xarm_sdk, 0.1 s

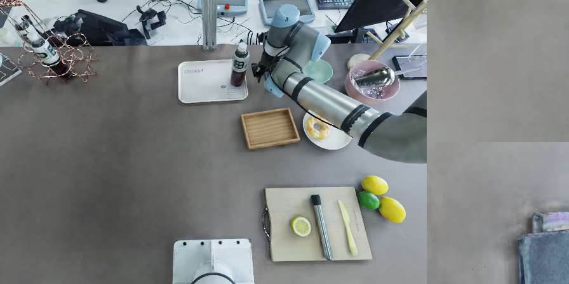R 764 -244 37, 0 0 -100, 0 -100 0, 40. L 466 835 228, -1 11 -99, -1 -99 -11, 88. Camera 175 -4 810, 36 -1 -93, -2 -100 0
right.set_servo_cartesian([764.2, -243.5, 36.6, -180.0, 0.0, 0.2])
right.set_gripper_position(385)
left.set_servo_cartesian([466.5, 835.4, 227.7, -173.5, 0.7, -0.6])
left.set_gripper_position(850)

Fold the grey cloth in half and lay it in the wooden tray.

right.set_servo_cartesian([764.2, -242.3, 27.2, -180.0, 0.0, 0.1])
right.set_gripper_position(387)
